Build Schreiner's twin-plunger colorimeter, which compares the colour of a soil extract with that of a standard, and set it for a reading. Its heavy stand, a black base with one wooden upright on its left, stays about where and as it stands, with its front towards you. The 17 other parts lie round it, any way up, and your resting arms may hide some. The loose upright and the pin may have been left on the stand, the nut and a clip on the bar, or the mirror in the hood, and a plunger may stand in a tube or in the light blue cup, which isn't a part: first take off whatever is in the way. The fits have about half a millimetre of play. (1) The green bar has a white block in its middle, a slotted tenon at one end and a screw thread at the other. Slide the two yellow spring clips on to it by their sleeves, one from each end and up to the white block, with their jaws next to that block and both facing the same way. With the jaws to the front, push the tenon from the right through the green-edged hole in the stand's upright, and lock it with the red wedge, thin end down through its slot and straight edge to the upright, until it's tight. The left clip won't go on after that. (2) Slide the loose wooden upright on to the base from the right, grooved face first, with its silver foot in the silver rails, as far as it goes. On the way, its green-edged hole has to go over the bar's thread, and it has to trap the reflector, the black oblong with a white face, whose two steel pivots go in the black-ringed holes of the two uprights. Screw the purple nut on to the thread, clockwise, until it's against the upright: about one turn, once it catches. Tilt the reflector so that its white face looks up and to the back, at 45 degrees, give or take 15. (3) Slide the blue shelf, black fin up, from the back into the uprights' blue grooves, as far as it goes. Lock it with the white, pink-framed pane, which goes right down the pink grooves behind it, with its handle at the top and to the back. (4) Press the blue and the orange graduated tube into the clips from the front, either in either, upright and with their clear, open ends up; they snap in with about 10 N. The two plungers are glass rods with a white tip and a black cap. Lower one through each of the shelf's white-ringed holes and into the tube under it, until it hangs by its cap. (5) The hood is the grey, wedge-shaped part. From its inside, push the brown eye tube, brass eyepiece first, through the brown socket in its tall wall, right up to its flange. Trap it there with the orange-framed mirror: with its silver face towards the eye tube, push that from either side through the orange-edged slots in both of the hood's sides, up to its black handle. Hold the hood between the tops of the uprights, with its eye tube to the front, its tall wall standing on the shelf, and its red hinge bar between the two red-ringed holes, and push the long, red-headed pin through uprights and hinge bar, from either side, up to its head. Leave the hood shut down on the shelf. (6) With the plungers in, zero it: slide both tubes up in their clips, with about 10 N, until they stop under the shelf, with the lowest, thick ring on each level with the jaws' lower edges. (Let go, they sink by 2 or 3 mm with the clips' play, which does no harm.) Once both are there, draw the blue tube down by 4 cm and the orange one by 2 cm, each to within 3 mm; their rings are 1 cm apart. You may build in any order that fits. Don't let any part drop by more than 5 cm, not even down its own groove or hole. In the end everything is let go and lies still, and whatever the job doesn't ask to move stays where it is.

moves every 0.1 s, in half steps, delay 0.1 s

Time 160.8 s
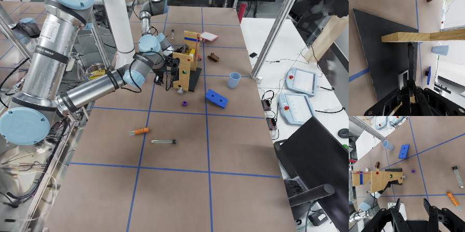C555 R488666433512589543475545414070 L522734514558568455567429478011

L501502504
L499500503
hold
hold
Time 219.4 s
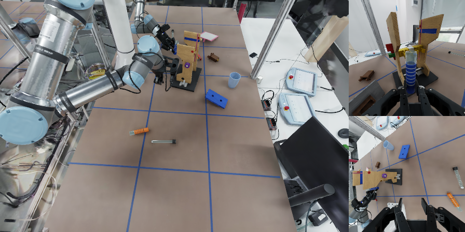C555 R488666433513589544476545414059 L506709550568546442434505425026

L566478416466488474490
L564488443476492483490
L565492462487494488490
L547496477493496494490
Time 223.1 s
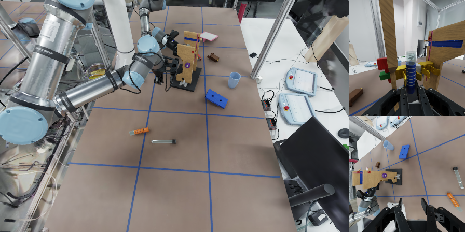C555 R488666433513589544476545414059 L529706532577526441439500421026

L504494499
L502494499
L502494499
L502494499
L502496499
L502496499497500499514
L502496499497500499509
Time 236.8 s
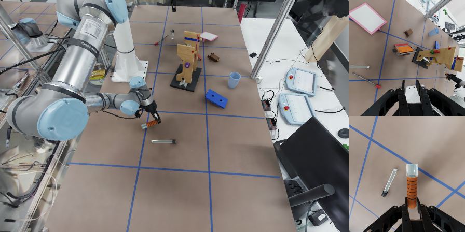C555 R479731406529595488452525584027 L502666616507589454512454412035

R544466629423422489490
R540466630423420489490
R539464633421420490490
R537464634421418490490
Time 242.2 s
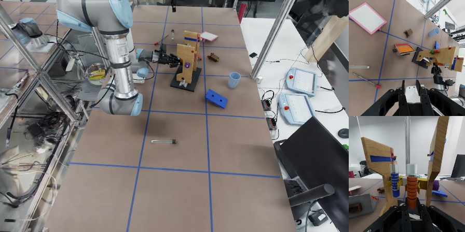C555 R518709517597526503503500400027 L502666616507589454512454412035

R517500495
R513500495
R513500495
R513498495
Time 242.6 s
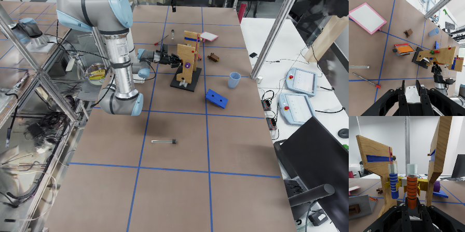C555 R521709517596526503504500400027 L502666616507589454512454412035

R513498495
R511500496
R511500496
R511500496
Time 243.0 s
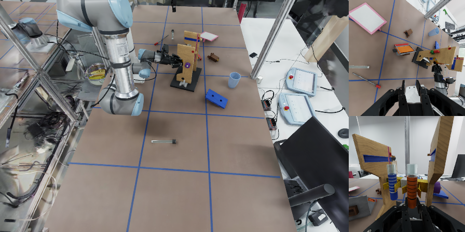C555 R522709516597526503504500400027 L502666616507589454512454412035

R511500496
R511500496
R511500496
R509500496
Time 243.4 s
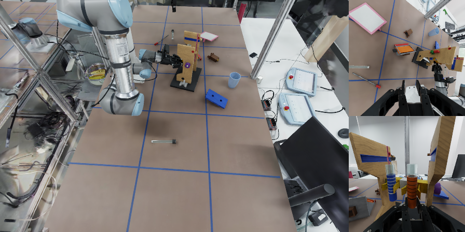C555 R523709516597526503503500400027 L502666616507589454512454412035

R506500498
R504500499
hold
hold
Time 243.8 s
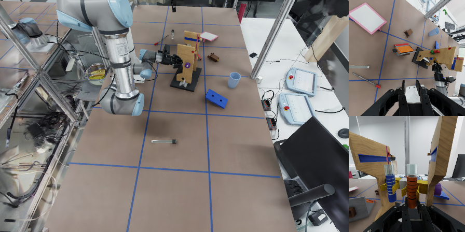C555 R524709515597526503504500400027 L502666616507589454512454412035

hold
R502500499498500501514
R502500499498500501509
R500500500498500501509
R500498500498500501509
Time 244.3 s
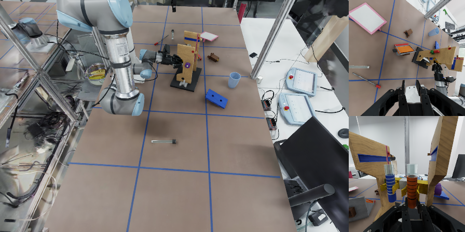C555 R524709515596526503504500400029 L502666616507589454512454412035

R500498500500500500505
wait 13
R484496498
R467492498
R443486497
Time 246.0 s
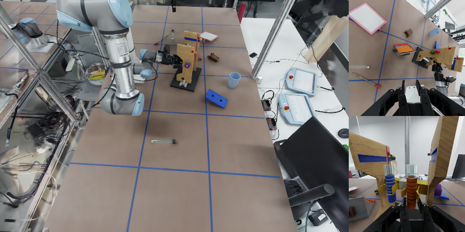C555 R524709515596526503504500400036 L502666616507589454512454412035

R424480498502500499500
R424482480510506498500
R428486464520510496500
R452496426532518494500
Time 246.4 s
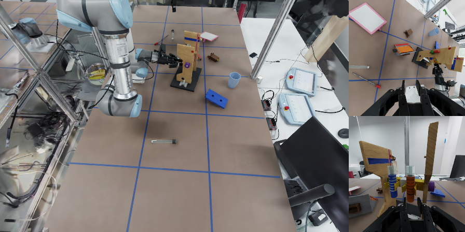C555 R516707514597526503503501400036 L502666616507589454512454412035

R472506395544522491500
R497516372550526491500
R513524357557528491500
R529530349562532489500
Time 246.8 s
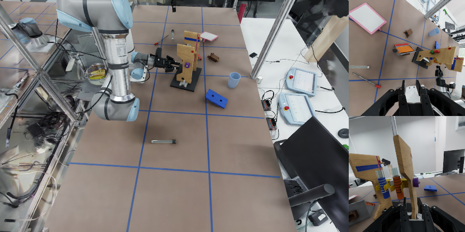C555 R512708503597523499495517402036 L502666616507589454512454412035

R544534343567536489500
R553540344572538487500
R559544348577542487500
R564548361582544485500
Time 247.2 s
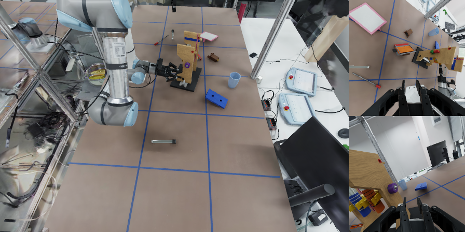C555 R516712485597520491483543411036 L502666616507589454512454412035

R566550373589548485500
R567554397594552483500
R568558415599554483500
R570560449602558481500
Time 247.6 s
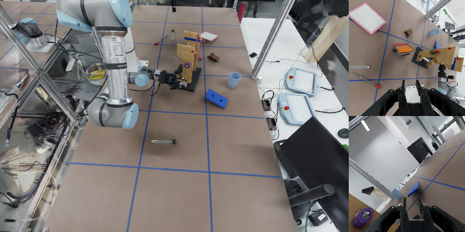C555 R524718470596520479471572437036 L502666616507589454512454412035

R575562477606558480500
R583560498600556482500
R588560511592552483500
R595554501572540487500
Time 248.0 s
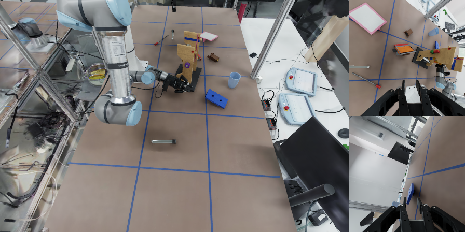C555 R533725466591525467468593481036 L502666616507589454512454412035

R601548490552530490500
R590538482534518493500
R579530478518510497500
R555520481510506498500
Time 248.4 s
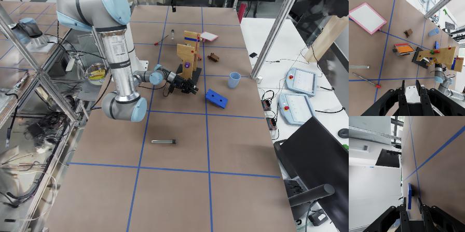C555 R544731466587530461471595509036 L502666616507589454512454412035

R535512486
R520506492
R511502496
R506500498
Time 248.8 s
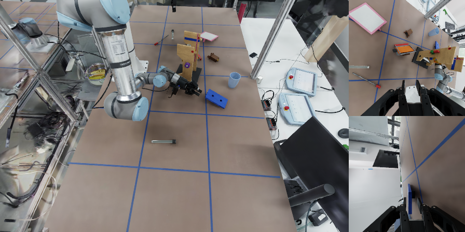C555 R549733464587531460472595512036 L502666616507589454512454412035

hold
hold
hold
hold
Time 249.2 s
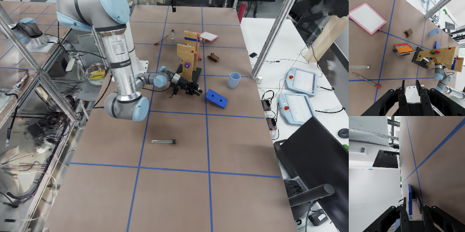C555 R549733464586531460472595512036 L502666616507589454512454412035

hold
R507502497
R515506494
R535512484
R551518478
R562522472
R567522469498498501500
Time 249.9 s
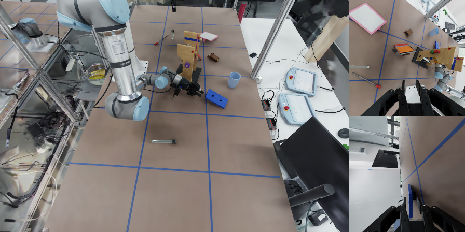C555 R553735462586531460472595512036 L502666616507589454512454412035

R564520471
R556518474
R547516477
R538514481
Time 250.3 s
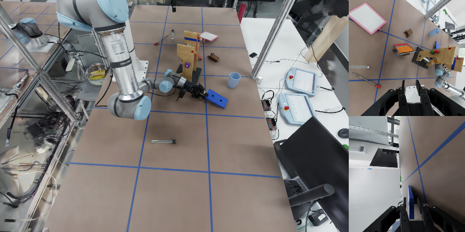C555 R560737459587531461472595512036 L502666616507589454512454412035

R527510487
R516506492
R509502496
R506502498
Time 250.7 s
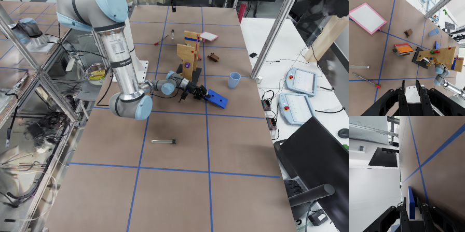C555 R564738457587531461471595511036 L502666616507589454512454412035

hold
hold
hold
hold
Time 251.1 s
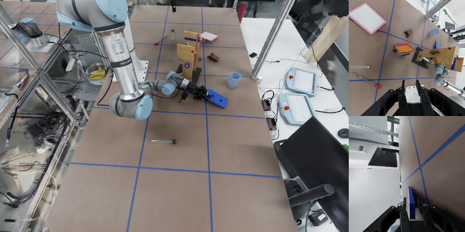C555 R564738457587531461471595511036 L502666616507589454512454412035

hold
R500500500500500500465
R500500500500500500465
R498498501500500500465
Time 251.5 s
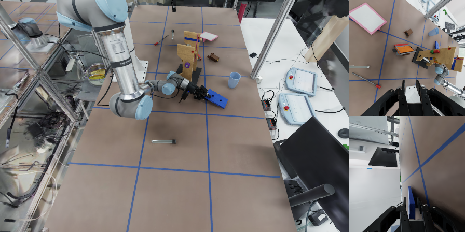C555 R564738457587531461471595511036 L502666616507589454512454412035

hold
R500498500500500500479
R500498500500500500485
R500500500500500500485
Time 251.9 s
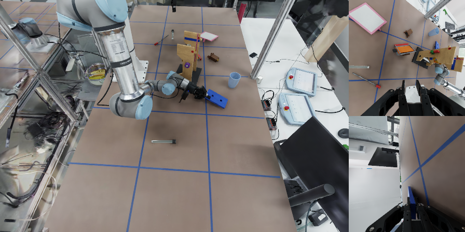C555 R564738457587531461471595511015 L502666616507589454512454412035

R500500500500500500485
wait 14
R500490500
R500482500
R500460500
R500442500
R499428498
R499420498
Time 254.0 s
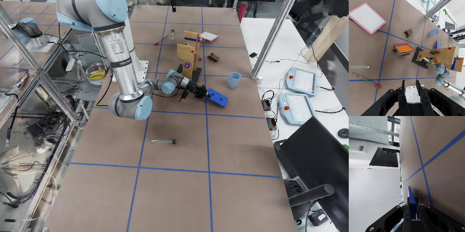C555 R564735457587531461471595511015 L502666616507589454512454412035

R499428498
R500436500
R500456500
R500472500
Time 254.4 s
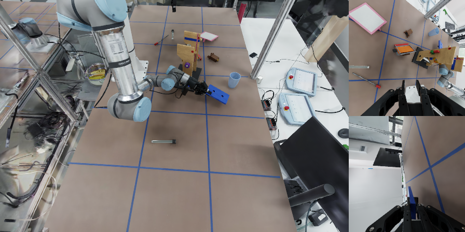C555 R564726457587531461471595511015 L502666616507589454512454412035

R500484500
R500492500
R499496498
hold
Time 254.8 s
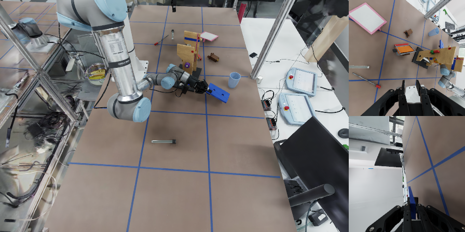C555 R564723457587531461471595511015 L502666616507589454512454412035

hold
hold
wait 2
R494496507496496506490 L494500485500500500488
R485492512492494512490 L490498469498500501488
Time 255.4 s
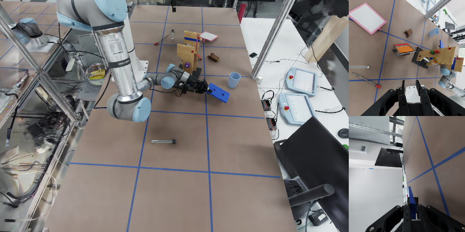C555 R564723457587531461471595511015 L502666616507589455512454412035

R464478523482486524490 L479494431497502503488
R444464533474478534490 L469490398493502505490
R418448543464468544490 L455482359490504508500
R400434548456458552490 L446474328487504510500
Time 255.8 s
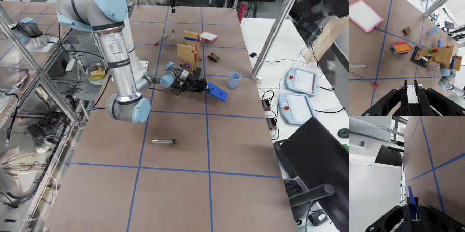C555 R561721459586535463463593504015 L501665609506588453513453413023

R389426550451450556490 L438464309484504513500
R380420551448444559490 L434454298482504514500
R378418550447436557490 L433452301482504514500
R378418550446432555490 L434452305484504513500
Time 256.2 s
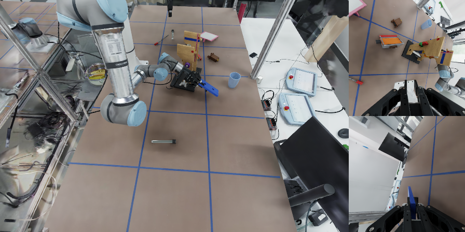C555 R549713464583548471445581478015 L494662587501585448513448415023

R377418548448426553490 L442472323485504512500
R379418547449422550490 L451494341489504511500
R381418547451416545490 L463526368492504507500
R383420546451412540490 L472552391495502504500
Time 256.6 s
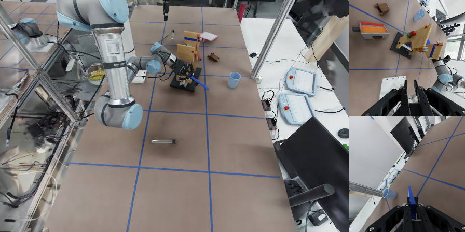C555 R534703470577561482441559445015 L487658566496582443515444419023

R386422544454408535490 L482558417
R389422546457406532490 L488556436
R391424545457402528490 L492542458
R393426544459398522490 L494526474
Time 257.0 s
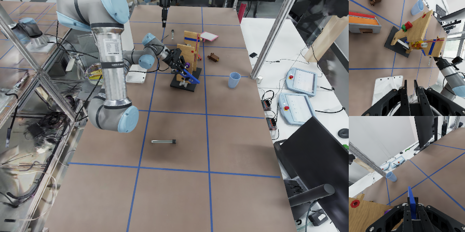C555 R521694475570571497459536416015 L485664555494581442515443419023

R395428545462394517490 L497514486
R399430544464392512490 L497508493
R403434542466392507490 L499504496
R409438542469394503490
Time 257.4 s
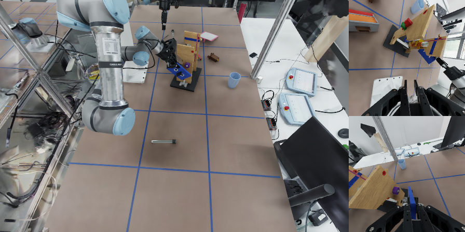C555 R508685480562578513497519402015 L484666553494581442515443419023

R411440541471392498490
R414440542474390493490
R415442542476386488490
R415442542478384483490
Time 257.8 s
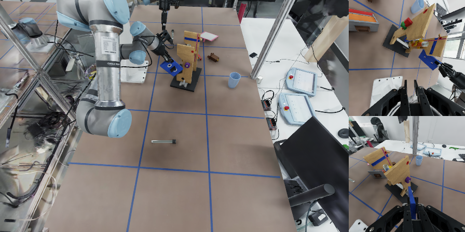C555 R498679485552581529541506409015 L484667552494581442515443419023

R420444542480382478490
R422446541483380472490
R426448542487380466490
R429450543489380461490
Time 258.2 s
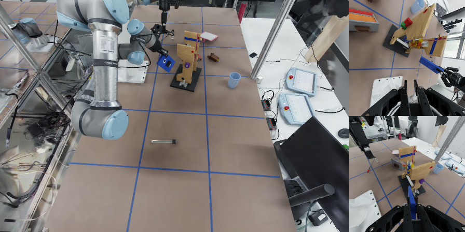C555 R488672490540580544579494439015 L484667552494581442515443419023

R433454543494380457490
R437456542496380452490
R441464542499380449490
R445468541502382445490
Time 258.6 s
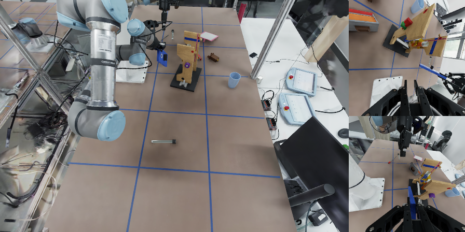C555 R480667495527576559596478484015 L484667552494581442515443419023

R450472543507382441490
R453474544512384437490
R460478546515386434490
R464482546518388431490
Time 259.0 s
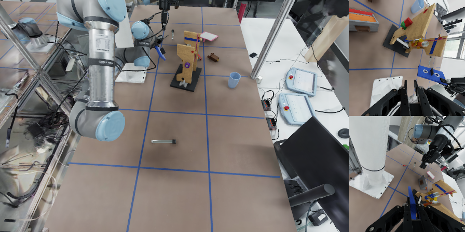C555 R474663500512570570585456530015 L484667552494581442515443419023

R471490548522392429490
R477494550525394428490
R485502549525406432490
R493506548525416439490
